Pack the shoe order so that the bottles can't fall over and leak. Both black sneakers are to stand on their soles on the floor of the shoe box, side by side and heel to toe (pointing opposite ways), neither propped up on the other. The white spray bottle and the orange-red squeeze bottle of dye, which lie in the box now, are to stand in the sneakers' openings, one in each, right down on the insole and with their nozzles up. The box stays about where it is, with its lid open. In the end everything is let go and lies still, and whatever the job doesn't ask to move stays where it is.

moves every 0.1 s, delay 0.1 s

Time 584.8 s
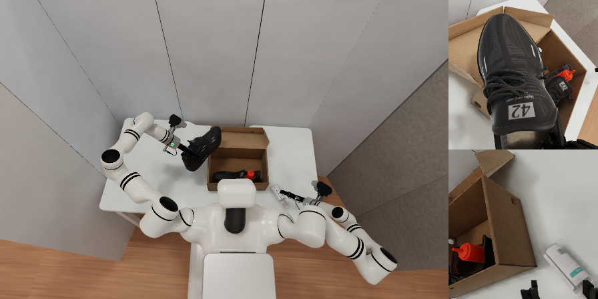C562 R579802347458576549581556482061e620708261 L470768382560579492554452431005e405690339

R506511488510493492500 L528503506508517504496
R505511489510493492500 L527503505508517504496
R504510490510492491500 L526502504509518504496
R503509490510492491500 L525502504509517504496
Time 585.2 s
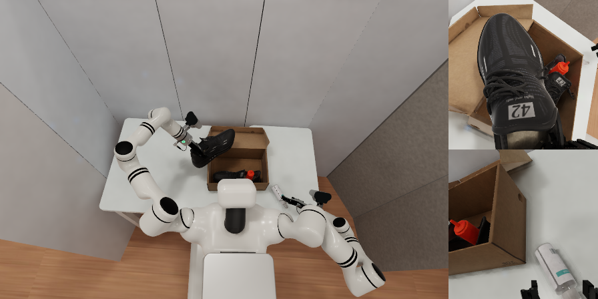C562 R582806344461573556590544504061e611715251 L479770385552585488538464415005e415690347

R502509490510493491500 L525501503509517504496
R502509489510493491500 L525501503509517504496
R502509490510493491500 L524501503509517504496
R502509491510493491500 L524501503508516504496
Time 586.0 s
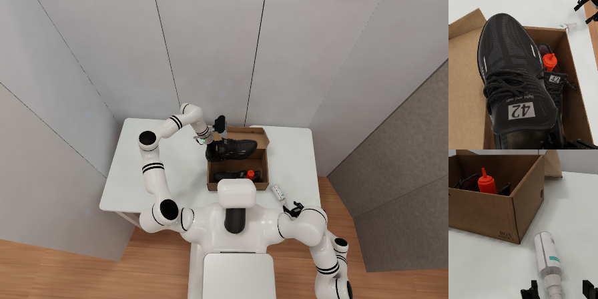C562 R585812337465564568592509538061e591726243 L495773386534593488498488401005e433688356

R502503497504497496500 L511500501505509502496
R501503497504498497500 L513499500504508502496e514493503
R500502498504498497500 L512499501504507501496
L509498502503505500496
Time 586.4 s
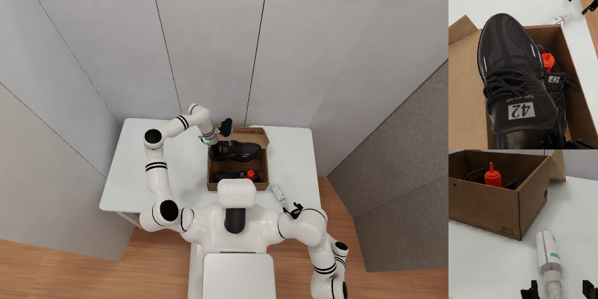C562 R586813335466562571590501543061e589728243 L498774386529595490487494401005e437686357

L508498502503505500496
L508500501503506501496
L510500501503506501496
L507499501502504501496
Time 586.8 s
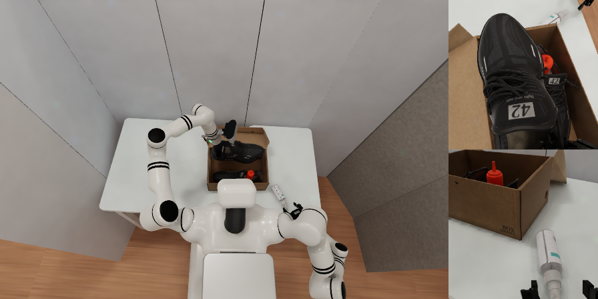C562 R585814335466561571590500543061e588729243 L501774387526596492480497402005e440685358

L504498501
L502498501
L501499501
hold
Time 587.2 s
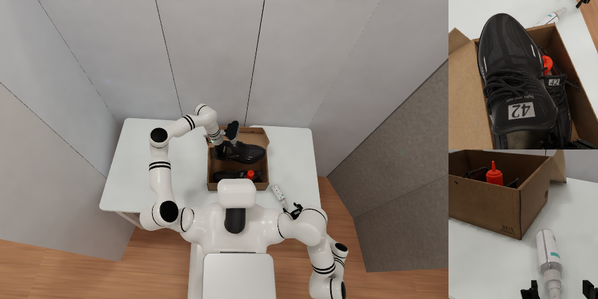C562 R586814335466561571590500543061e588729244 L502774387525596492477498403005e442686358

L501499501
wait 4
R498502504 L501512502502500501496
R497505508 L500525504504501503496
R496507511 L499535500502501503496
R495508512 L500538498
R495508512 L500536498
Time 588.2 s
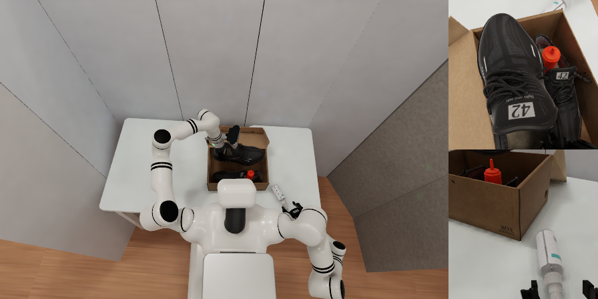C562 R585816338466562571590500543061e588731245 L502784389523597496477501403005e444690358

R495507512 L499537499
R496507512 L500538501
R496506510 L500531500
R496507510 L500529498
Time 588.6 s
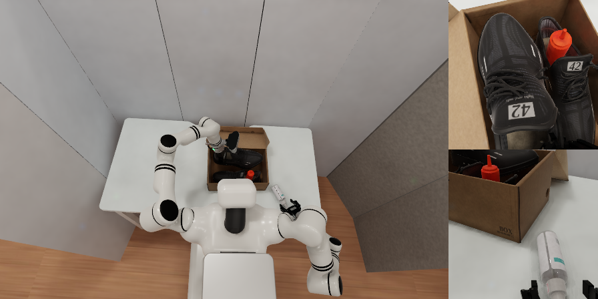C562 R583819342466561571590500543061e588733248 L502797390523597496476501403005e447699358

R496507510 L501528500
R496506509 L500526499
R496506508 L500522498
R496506508 L500518498
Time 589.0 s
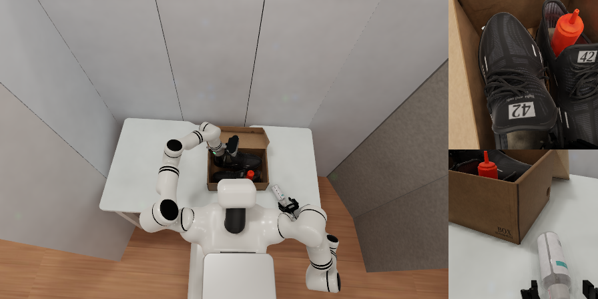C562 R582821345466561571591501542061e588736250 L502807390523597496476501403005e451705357

R496505508 L499514498
R497503506 L499511499
R498502504 L499508499
R498503504 L500507498
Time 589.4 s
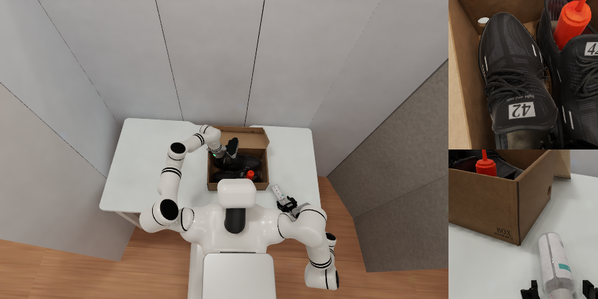C562 R580823347466561571591501542061e588737252 L502812390522597496476501403005e454709356

R498503504 L500507498
R498503505 L500508498
R498503505 L500509499
R498502504 L501507498
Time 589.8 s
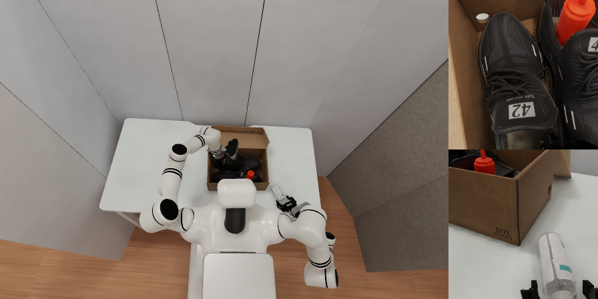C562 R580824348466561571591501542061e588738253 L502815390522597496476501403005e455711355

R498501503 L501504498
R499501502
hold
hold
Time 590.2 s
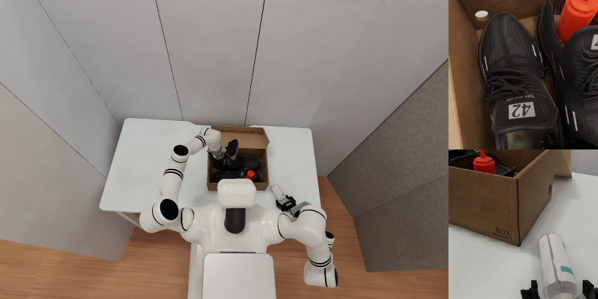C562 R580825348466561571591501542061e588738254 L502816390522597496477501403005e456712355

hold
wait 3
R500500500500499500460 L500499502500500500527
R500500500500499500460 L500499504500500500527
R500500500500500500460 L498496504500500501520
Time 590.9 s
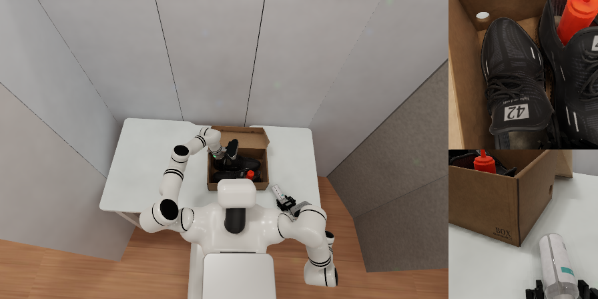C562 R579825349466561571590500543045e588739254 L502816391523597496477501403019e457712355

R500500499500500500460 L498494503
R500500499500500500460 L497487504
R501500499500500500460 L494481505
L491472505
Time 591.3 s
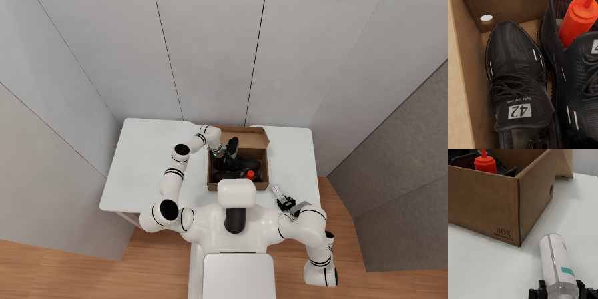C562 R579825349466561571590500543041e588739254 L502812392523597495477500403031e456710355

L488466505
L489475506
R500492500 L488475506
R500485500 L488469503
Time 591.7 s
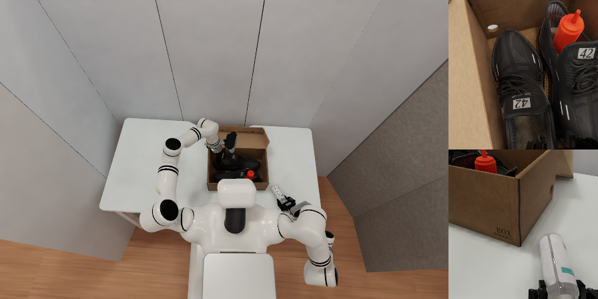C562 R579824349466561571590501543041e588738254 L499802393523597495477501403031e449702357

R500483500 L488464504
R501475505496503504490 L478461502
R501466511492506508490 L469459499
R503470513493505507490 L461469498
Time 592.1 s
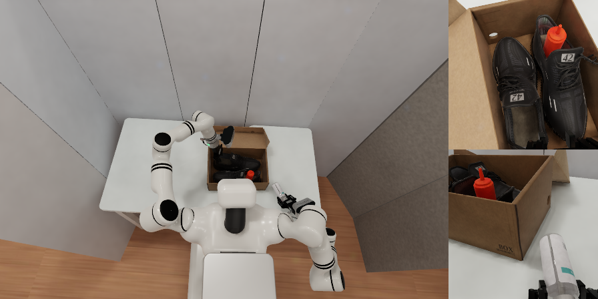C562 R578815350465562570592510538041e592733251 L494787392523597495476500403031e441693358

R504481512494504505490 L460481495
R502487512494504506490 L462487493
R501485513495504507490 L463489492
R501485513494504507490 L462491491
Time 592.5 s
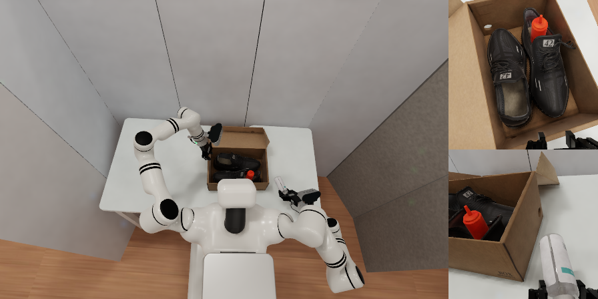C562 R578807355463565566593525528041e604726253 L481779389523597495476501403031e427686354

R500486514494504507490 L461493491
R501485515495504506490 L461494491e474485484
R500485514495505507490 L461494490e475484483
R500485513495504507490 L462492491
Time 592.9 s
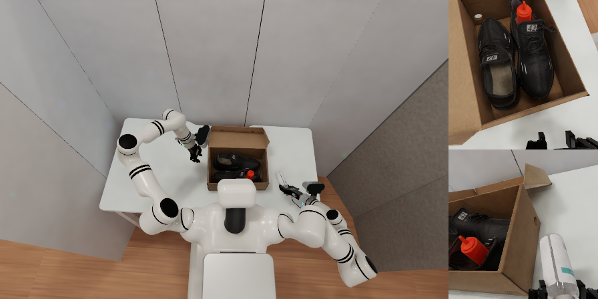C562 R578802360460567563591539516041e613721259 L467776384523597495476501403031e417681348

R499483516493506508490 L466493493
R496480518491508511490 L469495493
R495477520491507510490e518486525 L481498495
R494479519491508510490 L491499497
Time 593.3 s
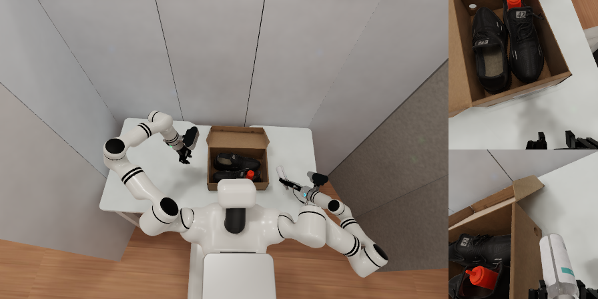C562 R577795365457569559584554498041e621715267 L456774381523597496476501403031e410678342

R490480519491507509490 L498500498
R489480519490508509490 L498500499
R487479519491508509490 L497500500
R486480518491509509490 L497500500
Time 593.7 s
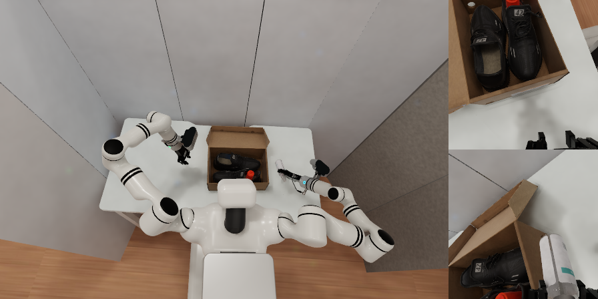C562 R573787372454571554572565476041e626710278 L455773380523597495476501403031e409677341

R484481517490509509490 L498501500
R482481517490509508490
R480481517490509508490
R479481517490508507490
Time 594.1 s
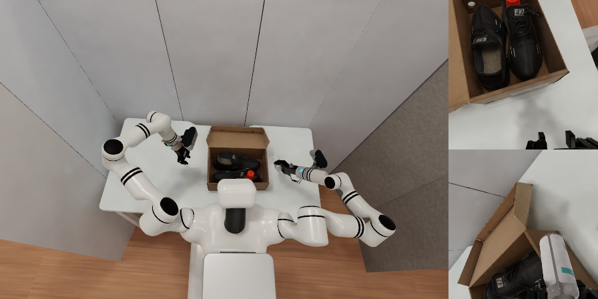C562 R567781379453573549556568453041e628706289 L455773380522597496477501403031e409677341

R477482517490510507490
R475483517490510507490
R473486515490509507490
R471487515490510508490
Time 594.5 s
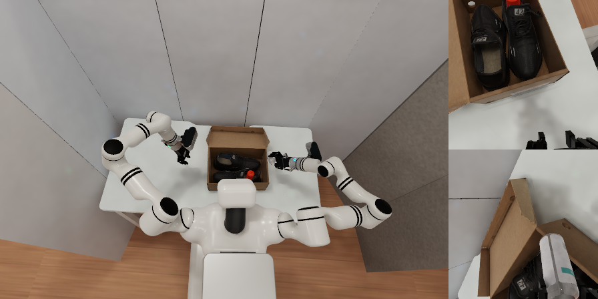C562 R558774384452576544539563433041e627704303 L455773380522597496477501403031e409677341

R469490514490511508490
R468491514491511508490
R467493513491511507490
R466494512490512507490e484500533
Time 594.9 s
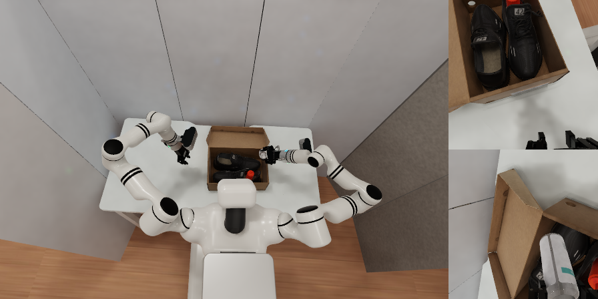C562 R547771389451578540517553417041e623705315 L455773380522597496477501403031e409677341

R464495511491512508490
R464495511491511508490
R463497510491511508490
R462498510491512508490
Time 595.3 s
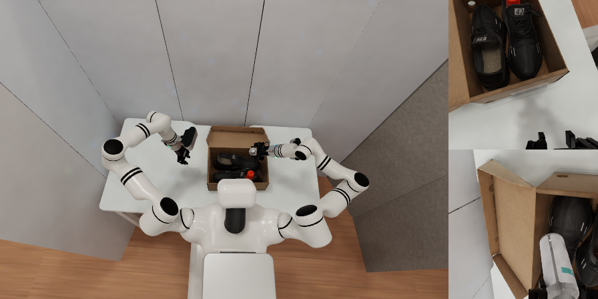C562 R534770393451579537494540408041e615706327 L455773380522597496477501403031e409677341

R461500508491512507490
R461501508490512507490
R460500507490512508490
R461501507491512507490
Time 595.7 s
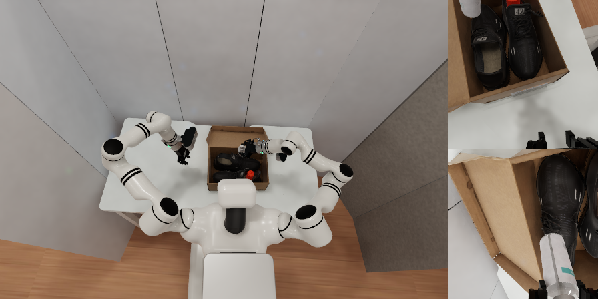C562 R520771396450579535471523407041e605709336 L455773380522597496477501403031e409677341

R474501503495506504490
R478501502496505503490
R479502504495508504490
R477501503496506504490
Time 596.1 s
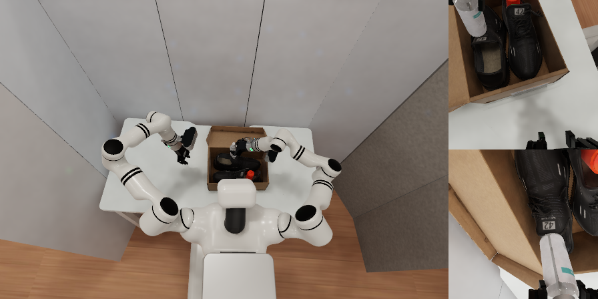C562 R510772398450579535457512410041e597711341 L455773380522597496477501403031e409677341

R481501502496505503490
R485501502497504502490
R487501501498503502490
R489501501498502502490
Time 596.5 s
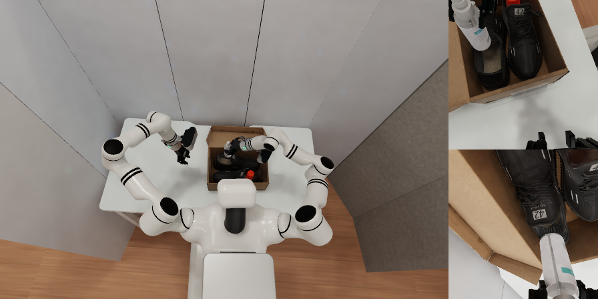C562 R504772399449579534450505414041e591712344 L455773380522597496477501403031e409677341

R490500501498502502490
R490500501498503502490
R489500501499502502490
R491499501499501501490
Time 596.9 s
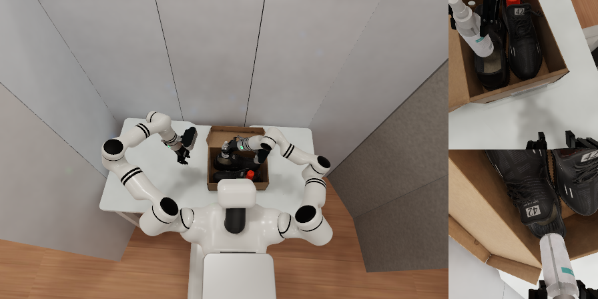C562 R501773399449579534446501416041e589712345 L455773380522597496477501403031e409677341

R494499501
R496498501
R497499500
R497499500
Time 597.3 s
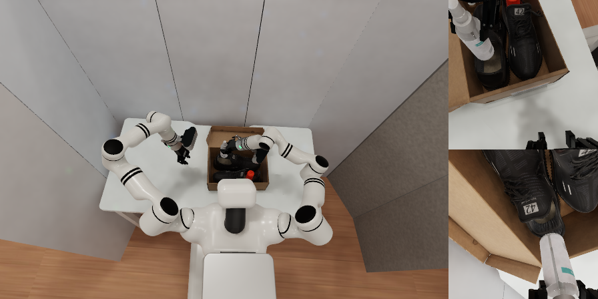C562 R500773399449579533445500416041e587713345 L455773380522597496477501403031e409677341

R498499500
R498499500
R498499500
hold
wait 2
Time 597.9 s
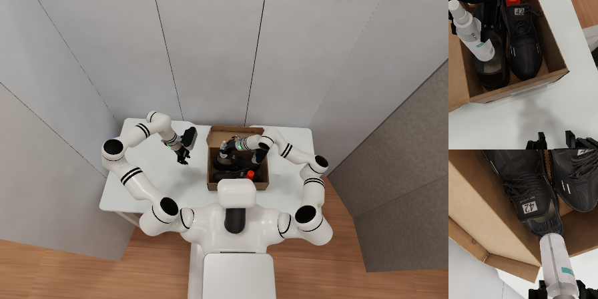C562 R499773399449579533446500416041e587713345 L455773380522597496477501403031e409677341

hold
R502508503
R503516505501501501490
R504528503
R502536500
R501526499
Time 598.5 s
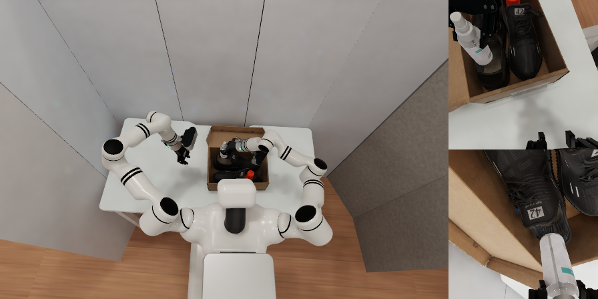C562 R500781401449578535445501416041e587717344 L455773380522597496477501403031e409677341

R500522498
R500523500
R501525498
R500517499
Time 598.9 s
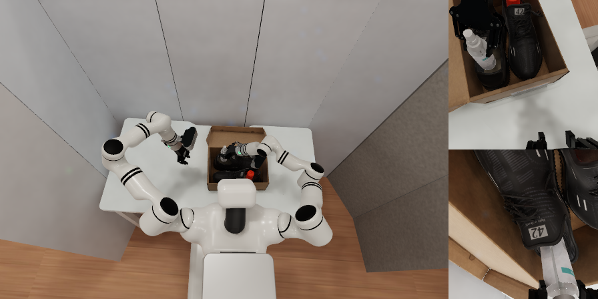C562 R500790401449578535445501417041e586722341 L455773380522597496477501403031e409677341

R500513499
R500513499
R500512498
R500510498
